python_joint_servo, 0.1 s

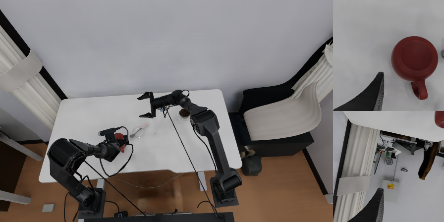R joints 19 140 -105 83 62 51, 442 70 254, 2 94 -34, -97 -6 -22, 99. L joints -36 98 -25 -80 -32 34, 289 225 166, 61 15 -78, 25 -97 1, 99. Camera -163 -49 1139, 54 -2 -84, -7 -100 -2
right.servo_j([0.340, 2.440, -1.829, 1.441, 1.073, 0.894])
right.gripper.move(0.099)
left.servo_j([-0.621, 1.719, -0.444, -1.404, -0.562, 0.600])
left.gripper.move(0.099)

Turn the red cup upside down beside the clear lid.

right.servo_j([0.338, 2.458, -1.840, 1.434, 1.071, 0.915])
right.gripper.move(0.100)
left.servo_j([-0.643, 1.653, -0.434, -1.539, -0.537, 0.735])
left.gripper.move(0.100)
